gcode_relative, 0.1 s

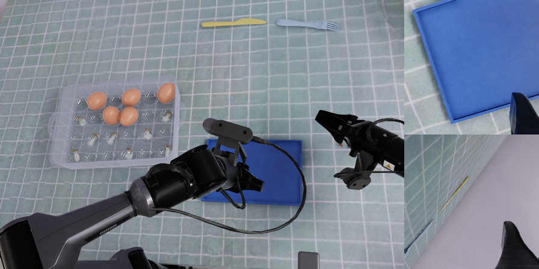R 296 -64 148, 61 74 -28, -19 48 86, 30. L 201 117 115, 28 -8 -96, -33 -94 -2, 23. Camera -30 7 863, 38 21 -90, 6 -98 -21

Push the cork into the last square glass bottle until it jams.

T1 G91 G1 X0.0 Y0.0 Z0.0 A0.0 B0.0 C0.0 S30.0
T2 G91 G1 X0.0 Y0.0 Z0.0 A0.0 B0.0 C0.0 S23.0
